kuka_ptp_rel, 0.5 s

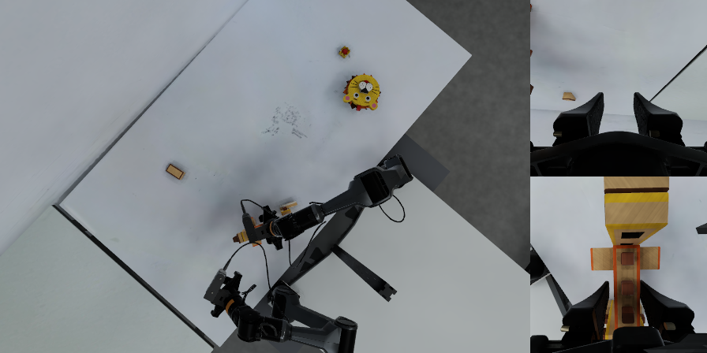R joints 66 119 -100 -5 59 9, 205 143 86, 13 23 -96, 87 -49 0, 47. L joints 30 47 -41 -17 54 27, 212 365 173, 57 10 -82, -19 98 -1, 39. Camera 284 52 1340, 3 -3 -100, -75 -66 0

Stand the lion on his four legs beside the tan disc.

R: PTP_REL {A1 0.01, A2 -0.01, A3 0.11, A4 -0.01, A5 -0.10, A6 0.02}
R: GRIP(48.4)
L: PTP_REL {A1 0.21, A2 0.06, A3 0.01, A4 -0.15, A5 0.00, A6 0.30}
L: GRIP(38.8)
